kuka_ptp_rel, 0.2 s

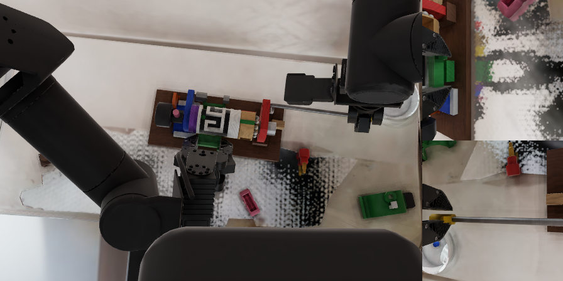R joints -113 -20 144 -111 -85 55 3, 374 -233 72, 3 -28 -96, 100 -5 5, 15. L joints 95 158 35 -132 -67 46 -76, 296 55 52, 51 -2 -86, 4 100 0, 44. Camera 135 36 855, 21 2 -98, 9 -100 0

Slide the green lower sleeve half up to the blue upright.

R: PTP_REL {A1 1.02, A2 -0.27, A3 -1.60, A4 0.41, A5 -0.01, A6 1.39, A7 -0.18}
R: GRIP(0.0)
L: GRIP(0.0)
